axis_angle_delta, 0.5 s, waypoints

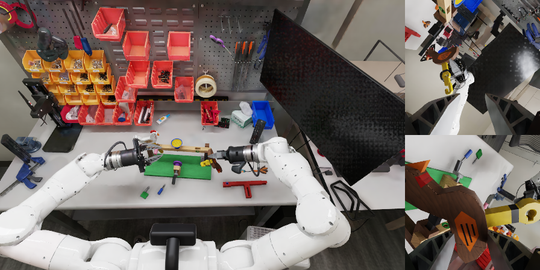R 441 -129 242, 19 86 -47, -42 51 75, 34. L 412 99 304, 21 -97 7, 61 19 77, 28. Camera -81 -61 1046, 62 -2 -78, 0 -100 3

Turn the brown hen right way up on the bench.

right position: -0.8 8.2 6.3; rotation: 0.96 -0.10 0.25 23.4; gripper: 0.0
left position: -2.3 -5.3 3.0; rotation: -0.33 0.45 -0.83 16.5; gripper: 2.7
